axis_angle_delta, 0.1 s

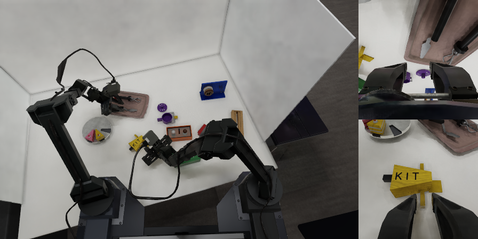R 240 141 44, 57 59 -57, 72 -70 0, 20. L 429 267 81, 3 -59 -81, 100 6 -1, 34. Camera -118 6 942, 47 -2 -88, -5 -100 -1

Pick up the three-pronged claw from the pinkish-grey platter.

right gripper: 2.0
left position: 4.5 0.8 0.2; rotation: 0.00 -0.10 -0.99 7.4; gripper: 3.4
